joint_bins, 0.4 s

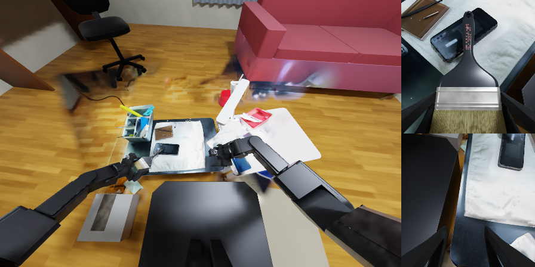R joints -14 21 36 -85 -9 68 32, 386 -35 121, -11 64 -76, 98 17 1, 49. L joints -13 -47 -18 76 20 -33 -2, 378 347 67, 49 -48 -73, -70 -71 -1, 80. Torso joints 220. Base. Camera 218 26 698, 50 0 -87, 0 -100 0

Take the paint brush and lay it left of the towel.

130 129 129 128 128 128 128 127 118 128 144 116 148 138 127 100 128 128 128 128
